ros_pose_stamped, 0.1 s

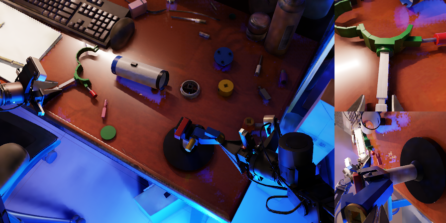R 331 -103 125, 57 70 -42, -26 -33 -91, 3. L 550 353 13, 47 -73 -50, -84 -54 0, 27. Camera 2 -4 879, 48 4 -88, 2 -100 -3
right_pose: {position: {x: 0.3307, y: -0.1026, z: 0.1250}, orientation: {x: -0.796, y: 0.281, z: -0.183, w: 0.504}}
right_gripper: {position: 0.0031}
left_pose: {position: {x: 0.5501, y: 0.3533, z: 0.0130}, orientation: {x: 0.760, y: -0.414, z: 0.440, w: 0.241}}
left_gripper: {position: 0.0271}

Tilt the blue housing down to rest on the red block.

right_pose: {position: {x: 0.3328, y: -0.0996, z: 0.1379}, orientation: {x: -0.793, y: 0.285, z: -0.185, w: 0.505}}
right_gripper: {position: 0.0029}
left_pose: {position: {x: 0.5503, y: 0.3505, z: 0.0207}, orientation: {x: 0.751, y: -0.417, z: 0.450, w: 0.245}}
left_gripper: {position: 0.0276}
